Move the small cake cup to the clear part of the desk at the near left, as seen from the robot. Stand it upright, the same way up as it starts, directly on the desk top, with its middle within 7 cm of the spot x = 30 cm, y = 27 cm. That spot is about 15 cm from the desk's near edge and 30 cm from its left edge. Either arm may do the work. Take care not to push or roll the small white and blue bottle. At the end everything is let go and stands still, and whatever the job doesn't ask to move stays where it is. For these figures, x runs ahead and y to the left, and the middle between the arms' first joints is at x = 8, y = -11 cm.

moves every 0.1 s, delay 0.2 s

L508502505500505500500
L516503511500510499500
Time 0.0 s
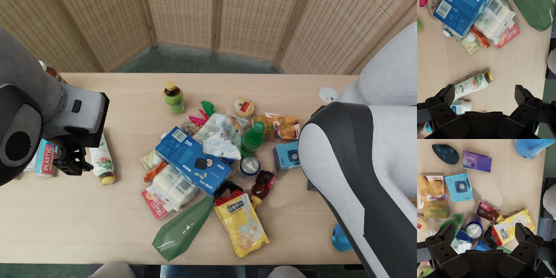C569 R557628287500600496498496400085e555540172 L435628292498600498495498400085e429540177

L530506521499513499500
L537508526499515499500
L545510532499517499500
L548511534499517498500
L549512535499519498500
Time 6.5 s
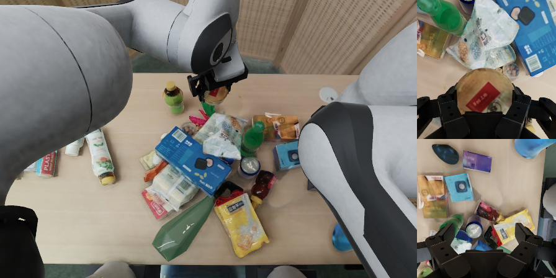C569 R557628287500600496498496400085e555540172 L495645333502600493410499456064e443540238

L447500465501485500490
L447505465501485500490
L448507466500485499490
L448510467500484499490
L448512467501484499490
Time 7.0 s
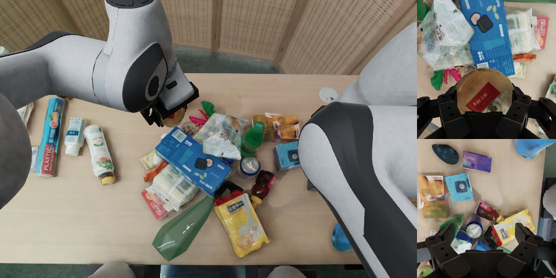C569 R557628287500600496498496400085e555540172 L469646317504600494425499434064e435533217

L449515467501484500490
L449517467501484500490
L449520468501485500490
L449521469501485500490
L450524469501486500490
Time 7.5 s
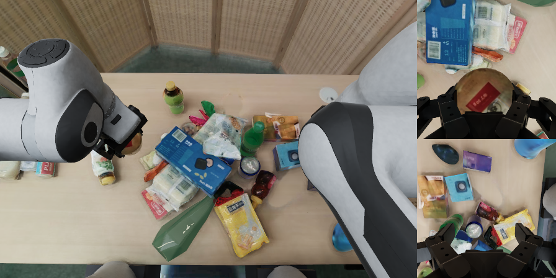C569 R557628287500600496498496400085e555540172 L438655298506600496451499413064e430533199

L450525470501487500490
L451529470501488500490
L451531471500489501490
L454533473500491501490
L456536475500492500490
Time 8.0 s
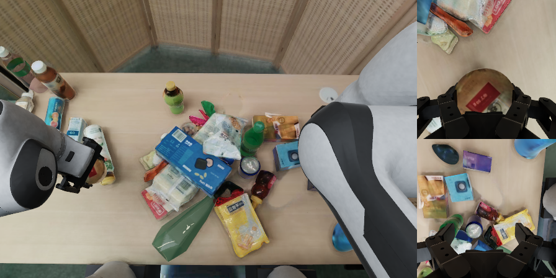C569 R557628287500600496498496400085e555540172 L412670282507600498473499404064e429534197

L461538478501495500490
L465538480
L474535486
L479533489
L488528495
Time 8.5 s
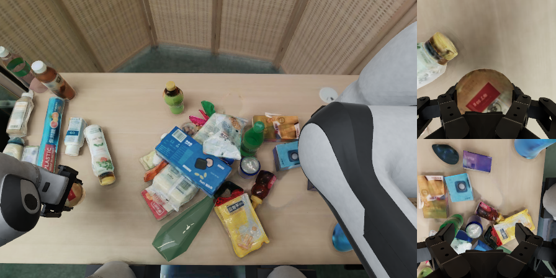C569 R557628287500600496498496400085e555540172 L395688271507600498480499402064e424534213

L493525498
L497518500
L498513500
L500507501
L499504500
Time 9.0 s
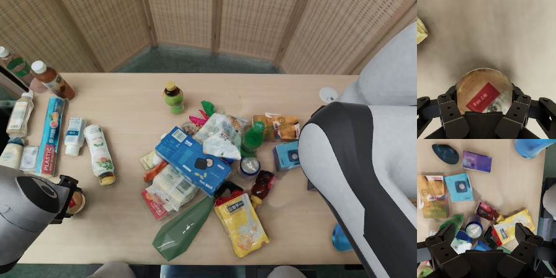C569 R557628287500600496498496400085e555540172 L391699270507600498479500402064e420537234

L500502500
hold
hold
hold
hold
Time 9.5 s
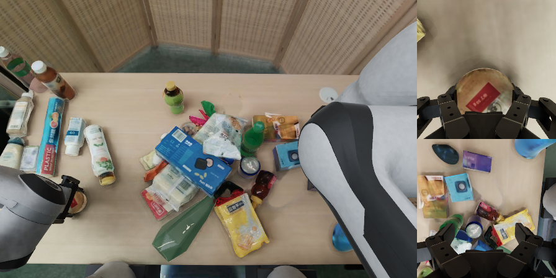C569 R557628287500600496498496400085e555540172 L392700270507600498479500402064e420538237

L499502499
L499503499
L500502500500499500521
L500500501500499500521
L500500500500500500521
L500500500500500500514
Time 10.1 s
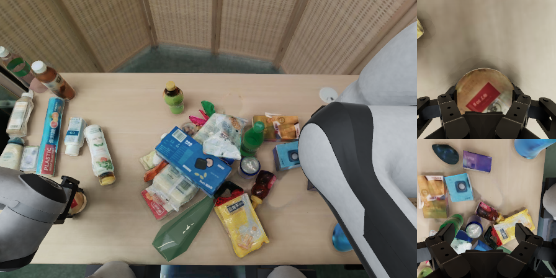C569 R557628287500600496498496400085e555540172 L391701270507600499480500402071e420538237

L500490501
L499479502
L498463505
L494455506
L489454510e506493432
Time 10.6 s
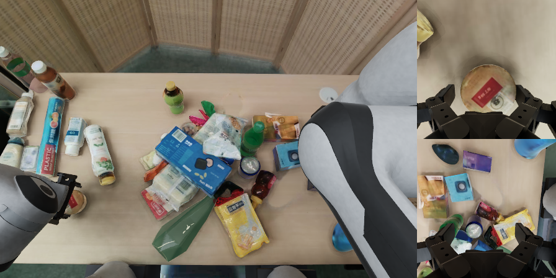C569 R557628287500600496498496400085e555540172 L391694271507600499480501402085e421536226

L488457512e509498448
L494475510
L497486507
L499493503
L500496500
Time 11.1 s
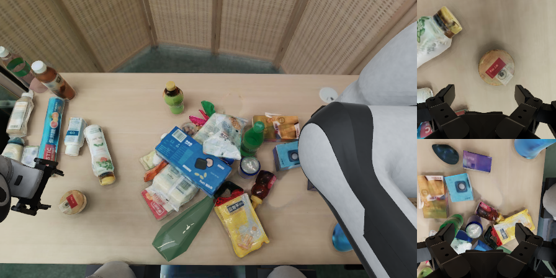C569 R557628287500600496498496400085e555540172 L386677277507600499480500402085e422533204

hold
hold
hold
hold
hold
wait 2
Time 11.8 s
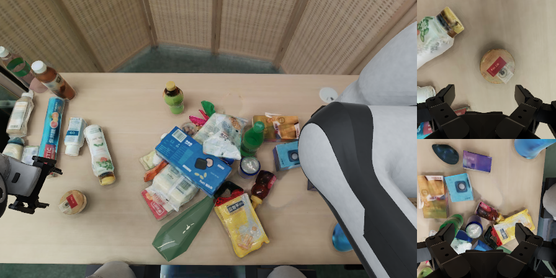C569 R557628287500600496498496400085e555540172 L386676277507600499480500402085e423533203

hold
hold
hold
hold
hold
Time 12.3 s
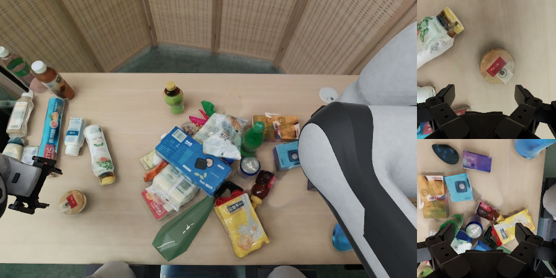C569 R557628287500600496498496400085e555540172 L386676277507600499480500402085e423533203

hold
hold
hold
hold
hold
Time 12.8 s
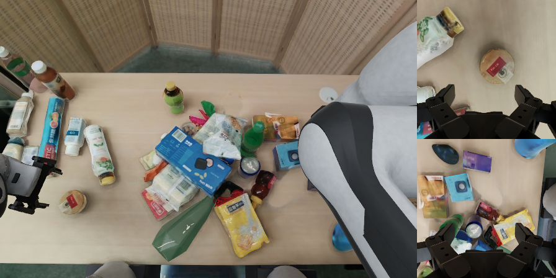C569 R557628287500600496498496400085e555540172 L386676277507600499480500402085e423533203

done
